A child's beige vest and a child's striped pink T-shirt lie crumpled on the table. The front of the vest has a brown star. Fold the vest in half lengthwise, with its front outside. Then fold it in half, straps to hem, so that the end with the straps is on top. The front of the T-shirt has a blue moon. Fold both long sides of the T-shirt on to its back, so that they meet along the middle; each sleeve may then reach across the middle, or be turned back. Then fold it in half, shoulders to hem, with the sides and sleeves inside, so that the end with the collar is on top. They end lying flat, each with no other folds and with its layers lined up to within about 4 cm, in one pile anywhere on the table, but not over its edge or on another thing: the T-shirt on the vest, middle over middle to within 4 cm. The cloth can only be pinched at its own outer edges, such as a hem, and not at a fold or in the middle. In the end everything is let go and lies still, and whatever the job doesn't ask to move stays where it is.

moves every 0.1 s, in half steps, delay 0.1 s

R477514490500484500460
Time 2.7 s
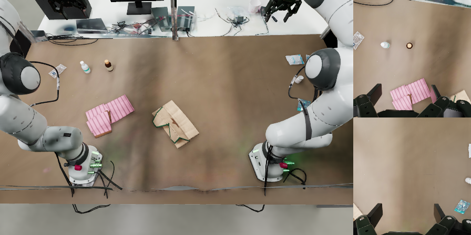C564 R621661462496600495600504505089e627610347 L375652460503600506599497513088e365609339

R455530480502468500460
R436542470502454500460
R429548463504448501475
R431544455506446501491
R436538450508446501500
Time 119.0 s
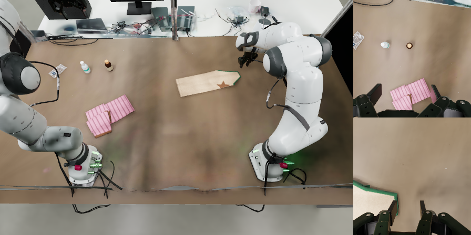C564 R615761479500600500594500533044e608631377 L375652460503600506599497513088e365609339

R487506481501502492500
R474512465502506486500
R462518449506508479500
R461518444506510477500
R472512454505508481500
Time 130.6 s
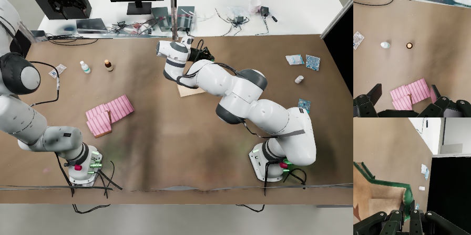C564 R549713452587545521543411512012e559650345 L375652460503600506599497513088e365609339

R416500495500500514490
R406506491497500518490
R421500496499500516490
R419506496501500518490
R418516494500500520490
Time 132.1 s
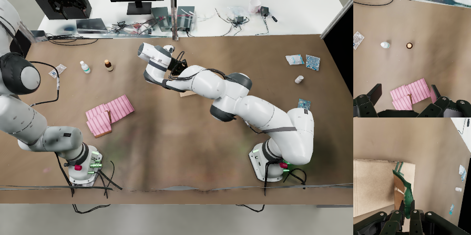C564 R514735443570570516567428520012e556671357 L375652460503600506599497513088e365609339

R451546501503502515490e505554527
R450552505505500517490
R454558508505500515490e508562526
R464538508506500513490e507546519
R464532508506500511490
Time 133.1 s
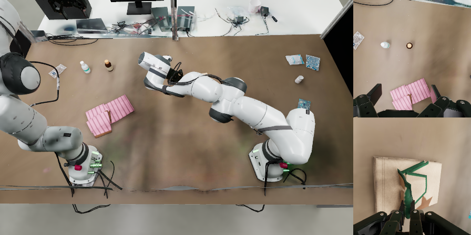C564 R507755440564576513573435522012e557685362 L375652460503600506599497513088e365609339

R472508511508500510490
R474508510507500507490
R474508508507500507490
R474506510507500507490
R474506510507500507490
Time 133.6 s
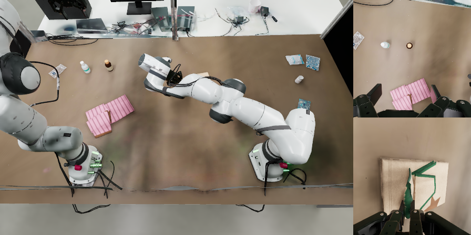C564 R505759440563577513574436522012e558689363 L375652460503600506599497513088e365609339

R476502512507500507490
R478498512507502507490
R478494512507502507490
R478492512507502507490
R478490512507500507490
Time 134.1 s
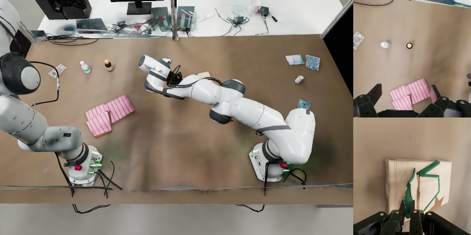C564 R505760440563577513574436522012e558690363 L375652460503600506599497513088e365609339

R476490512505500507490
R480490511505500507490
R486492508
R493496505
R497500504
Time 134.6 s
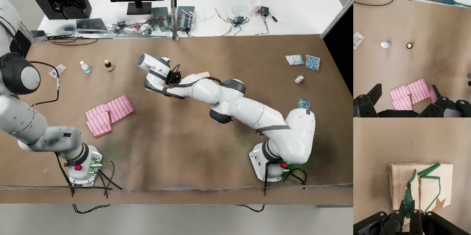C564 R502759441560579515576438520012e558690364 L375652460503600506599497513088e365609339

hold
hold
hold
hold
hold
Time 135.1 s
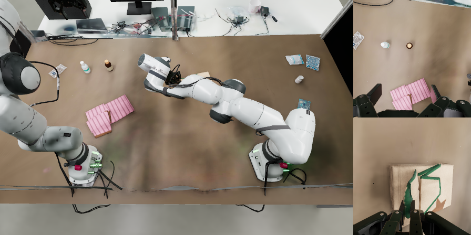C564 R502759442560579516576438520012e558691364 L375652460503600506599497513088e365609339

hold
R500498498500500500520
R500498498500500500520
R500498498500500500520
R500498498500500500509
hold
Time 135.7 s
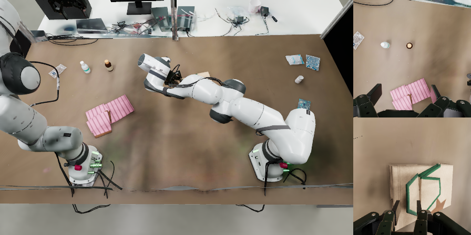C564 R502759442560579516576438520032e558691364 L375652460503600506599497513088e365609339

hold
hold
hold
hold
hold
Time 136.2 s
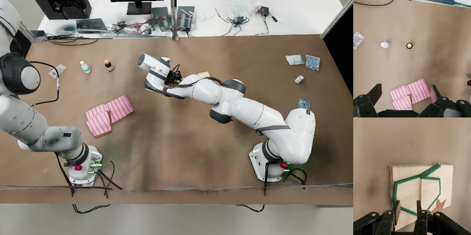C564 R502759442560579516576438520032e558690364 L375652460503600506599497513088e365609339

hold
R492458497499500504512
R483418495497500506512
R486418501496500511511
R502436498493502515500
R521466494490500512500e483340434
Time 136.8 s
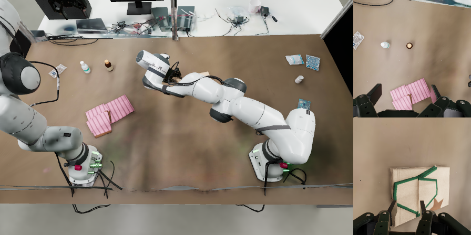C564 R499750442556581517579442519044e560688366 L375652460503600506599497513088e365609339

R544492502488498524500e491294415
R565516512488494532500e501238391
R579534512489486541500e506194363
R592544508489482549500e507158337
R604542508492480557500e507132314
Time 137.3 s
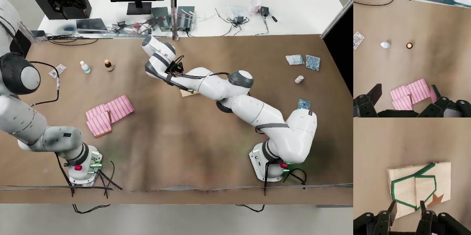C564 R502746444546588505587454516044e568687376 L375652460503600506599497513088e365609339

R614536510496480566500e508114296
R622528512501480575500e508104282
R636524512510482581500e510102272
R644522511517484584500e507108266
R635520504528486580500e495124255
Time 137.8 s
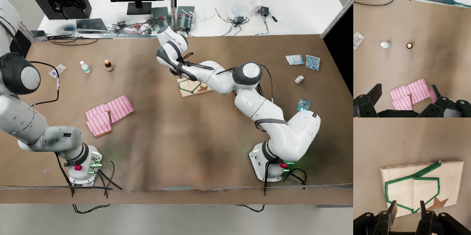C564 R510751449533593485593470523044e580678387 L375652460503600506599497513088e365609339

R633520497538488574500e482142249
R624520490547490569500e469156243
R613520480551490566500e461166239
R612520477551492566500e459168239
R619520483553492566500e463168241
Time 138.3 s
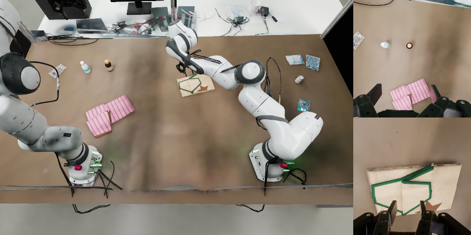C564 R518752452529593477594478526044e586672389 L375652460503600506599497513088e365609339

R628522490553496568500e468166244
R635524496553498568500e472166247
R635524498555498569500e472166247
R638524500555498569500e474166248
R636524498555498569500e472166247
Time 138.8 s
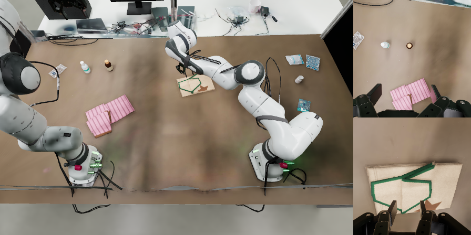C564 R518752452530592476593477528044e585672389 L375652460503600506599497513088e365609339

R633524495555498569500e472166247
R635524496555498569500e472164247
R635526494555498569500e472164247
R635526494555498569500e472164247
R635526494555498569500e472164247
R635526494555498569500e472164247
R635526494555498569500e472164247
R635526494555498569500e472164247
R635526494555498569500e472164247
R635526494555498569500e472164247
R637526494555498569500e472164247
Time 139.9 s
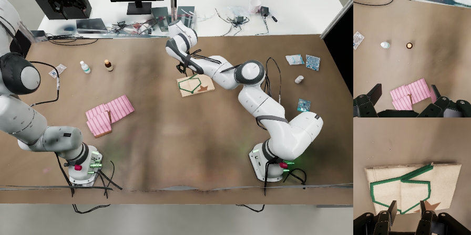C564 R518752452529593476594478528044e585673389 L375652460503600506599497513088e365609339

R637526494555498569500e474162248
R639526494555498569500e474162248
R639524494555498569500e474162248
R639524494555498569500e474162248
R500500500500500500500
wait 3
R498498502e498500500
R486490508503498505500e491502494
R471480517505498509500e482506489
R455468526508496514500e471510483
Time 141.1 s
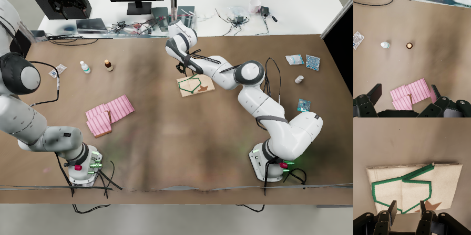C564 R518752452528593476594479528044e584673388 L375652460503600506599497513088e365609339

R438458538513496519500e458516474
R429450546516496523500e447520466
R426448552520496526500e437526456
R429448554519496528500e428532447
R434446549519496528500e418534435
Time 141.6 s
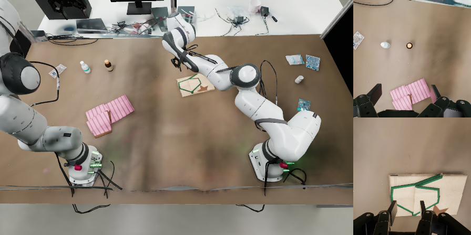C564 R506744459517597484595489529044e579676385 L375652460503600506599497513088e365609339

R440436542517494531500e405532416
R442424538518494536500e389528393
R446412539524492539500e368526365
R456400543529494542500e347522335
R472390546535496543500e324516300
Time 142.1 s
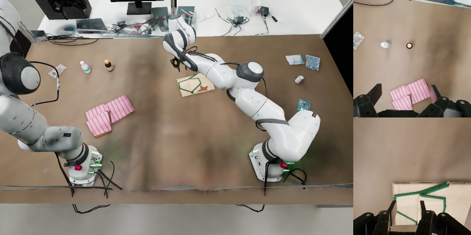C564 R506750460513597482595493530044e579684386 L375652460503600506599497513088e365609339

R496392544539502544500e302510266
R526404539539508542500e282502232
R554424528542512540500e268496203
R588446518545516534500e257494174
R623466504546516528500e248496148
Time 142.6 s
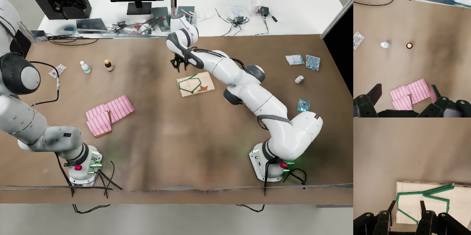C564 R505749460508598480594499533044e581691388 L375652460503600506599497513088e365609339

R656492477542516524500e238502122
R688524448537514519500e228510100
R692550435532510516500e223516095
R698576428527510511500e219520092
R702594424525510510500e217524092
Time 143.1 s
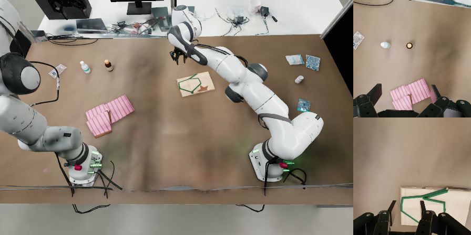C564 R502737465502599490595501530044e583689389 L375652460503600506599497513088e365609339

R706600425523510510500e217526092
R706600425523510510500e219526092
R706600425523510510500e219526092
R706598427523510510500e219524092
R706592427525510510500e219522092
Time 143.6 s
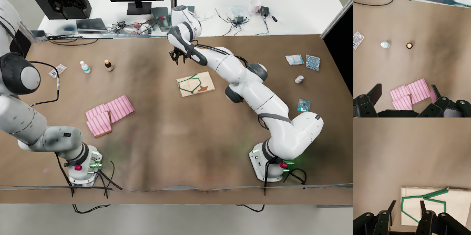C564 R502738465503599489595501530044e583690389 L375652460503600506599497513088e365609339

R706588429525510510500e219520092
R706586429525510510500e219520092
R708584429525510510500e219518092
R708584429525510510500e219518092
R708584429525510510500e219518092
R708584429525510510500e219518092
R708584429525510510500e219518092
R708584429525510510500e219518092
R708584429525510510500e219518092
R708584429525510510500e219518092
R708584427525510510500e219518092
R708584429525510510500e219518092
R708584429525510510500e219518092
R708584427525510510500e219518092
R708584427525510510500e219518092
R708584427525510510500e219518092
R708584427523510510500e219520092
R708584427523510510500e219520092
R706584427523510510500e219520092
R706584427523510510500e219520092
R706584427523510510500e219520092
R706584427523510510500e219520092
R706586427523510510500e219520092
R706586427523510510500e219520092
R706586427523510510500e219520092
R706586427523510510500e219520092
R708588427523510510500e219520092
R708588427523510510500e219520092
R708588427523510510500e219520092
R708588427523510510500e219520092
R708588427523510510500e219520092
R733600413523510508500e216526076
R753608405523512506500e214528065
R764614397524512504500e213532057
R768616395524512504500e212532055
R768616395524512504500e212532055
R768616395524512504500e212532055
R768616395524512504500e212532055
R768616395524512504500e214532055
R768616395524512504500e214532055
R768616395524512504500e214532055
R768616395524512504500e214534055
R768616395524512504500e214534055
R768616395524512504500e214534055
R768616395524512504500e214534055
R768616395524512504500e214534055
R768616395524512504500e214534055
R768616395524512504500e214534055
R768616395524512504500e214534055
R500500502500500500500e500498500
R500496510502502500500e496492497
R502494521502504502500e492482497
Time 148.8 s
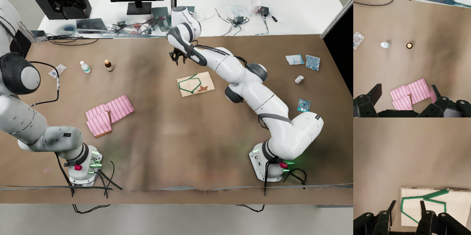C564 R502738465503599489595500530044e583689389 L375652460503600506599497513088e365609339

R504490535504506503500e489470492
R508486548505510505500e484458489
R513484555507512505500e478448484
R518484558508512503500e477438480
R524486559509512504500e472428473
